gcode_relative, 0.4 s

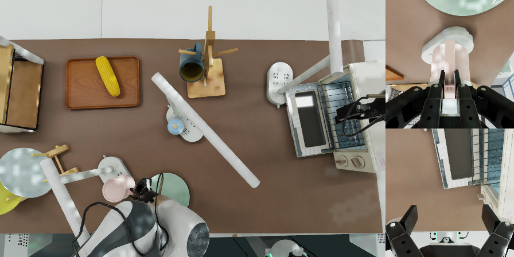R 534 -440 304, -15 0 -99, -2 -100 0, 88. L 319 188 150, 12 61 -78, -98 19 -1, 15. Camera 456 -6 864, 11 0 -99, -1 -100 0

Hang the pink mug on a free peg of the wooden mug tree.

T2 G91 G1 X24.8 Y-34.2 Z52.9 A-14.1 B1.1 C7.7 S0.0
